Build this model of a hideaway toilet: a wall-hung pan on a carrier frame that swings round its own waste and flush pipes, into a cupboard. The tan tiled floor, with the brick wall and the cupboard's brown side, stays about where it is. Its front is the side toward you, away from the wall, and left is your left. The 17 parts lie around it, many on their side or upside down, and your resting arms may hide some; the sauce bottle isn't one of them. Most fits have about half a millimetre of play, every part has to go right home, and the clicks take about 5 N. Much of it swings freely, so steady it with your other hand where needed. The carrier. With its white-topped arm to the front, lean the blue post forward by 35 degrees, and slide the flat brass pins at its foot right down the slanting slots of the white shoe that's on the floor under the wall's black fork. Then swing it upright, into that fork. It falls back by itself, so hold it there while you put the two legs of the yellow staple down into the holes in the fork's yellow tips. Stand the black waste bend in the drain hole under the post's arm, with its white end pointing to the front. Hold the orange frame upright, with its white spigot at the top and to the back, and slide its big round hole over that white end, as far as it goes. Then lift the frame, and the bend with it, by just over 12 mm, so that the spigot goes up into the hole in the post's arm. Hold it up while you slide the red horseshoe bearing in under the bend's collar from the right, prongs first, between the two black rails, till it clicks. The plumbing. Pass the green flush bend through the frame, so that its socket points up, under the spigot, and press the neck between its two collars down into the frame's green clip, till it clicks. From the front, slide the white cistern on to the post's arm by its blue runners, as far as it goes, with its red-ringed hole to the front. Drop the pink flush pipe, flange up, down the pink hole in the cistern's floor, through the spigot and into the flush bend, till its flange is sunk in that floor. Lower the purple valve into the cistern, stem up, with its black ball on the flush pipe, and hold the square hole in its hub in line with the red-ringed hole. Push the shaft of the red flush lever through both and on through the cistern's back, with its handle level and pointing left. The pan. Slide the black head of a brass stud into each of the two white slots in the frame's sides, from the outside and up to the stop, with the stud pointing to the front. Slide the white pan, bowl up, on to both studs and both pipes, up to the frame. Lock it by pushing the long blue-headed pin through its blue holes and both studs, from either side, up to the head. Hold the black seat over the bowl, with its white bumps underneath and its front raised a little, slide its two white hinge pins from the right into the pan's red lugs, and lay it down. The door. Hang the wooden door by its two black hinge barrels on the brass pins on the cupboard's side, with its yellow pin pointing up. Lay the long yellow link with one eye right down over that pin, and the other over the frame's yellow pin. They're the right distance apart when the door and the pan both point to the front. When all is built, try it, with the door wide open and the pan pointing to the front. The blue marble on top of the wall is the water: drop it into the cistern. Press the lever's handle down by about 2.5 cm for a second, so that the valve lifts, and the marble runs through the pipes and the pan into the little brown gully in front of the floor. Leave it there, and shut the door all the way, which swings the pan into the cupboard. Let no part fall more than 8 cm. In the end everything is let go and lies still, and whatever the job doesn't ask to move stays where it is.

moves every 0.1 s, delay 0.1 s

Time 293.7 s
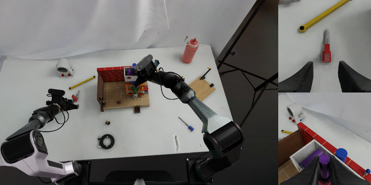C565 R493670361435550557566500575013 L401718343509577563599499486033

L505514513
L504510511
L502508509
L501507508
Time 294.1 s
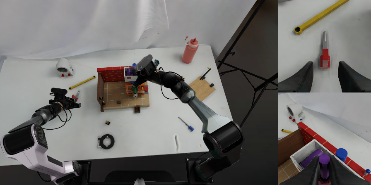C565 R493670361435550557566500575013 L402722347511577562599498485033

L501508507
L500505504
L500505504
L501506505
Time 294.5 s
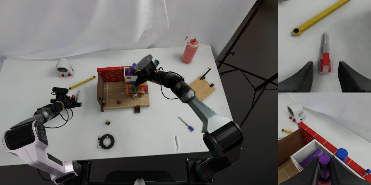C565 R493670361435550557566500575013 L403724349511577562599498486033

L501507506
L501506505
L501504503
L501502502
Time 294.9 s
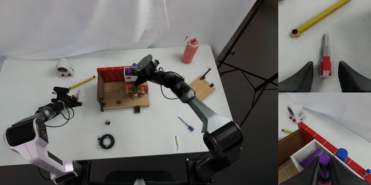C565 R493670361435550557566500575013 L403726350511577562599498486033

L500501501500501501466
L500501500500501501466
L500501500499501501482
L500501500499501501493
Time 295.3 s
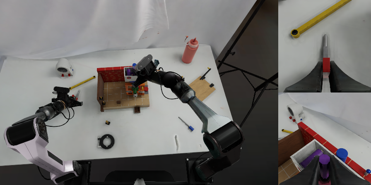C565 R493670361435550557566500575013 L403727351511577563599498485007

L500501500500501501493
L500501499500500501493
hold
hold
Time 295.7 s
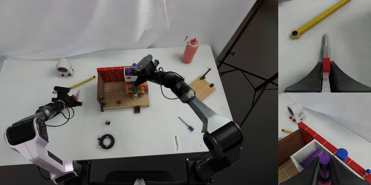C565 R493670361435550557566500575013 L403726351510577563599499485007

L501501499
hold
hold
hold
hold
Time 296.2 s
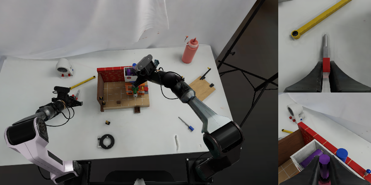C565 R493670361435550557566500575013 L403727351510577563599500485007

hold
L499493498
L497485497
L497478496
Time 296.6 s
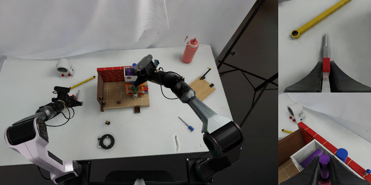C565 R493670361435550557566500575013 L403726351510578562599499485007

L496473496
L495479499
L495486501
L495490503
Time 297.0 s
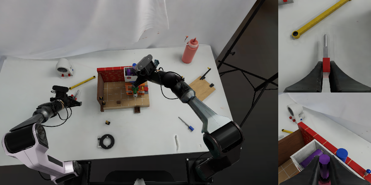C565 R493670361435550557566500575013 L403721349511579561599499483007

L496491504
L496491504
L496491505
L497492504
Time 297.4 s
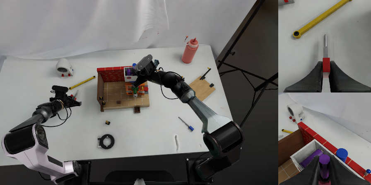C565 R493670361435550557566500575013 L403721349510579561599499484007

L498495503
L500497502
L500499501
hold
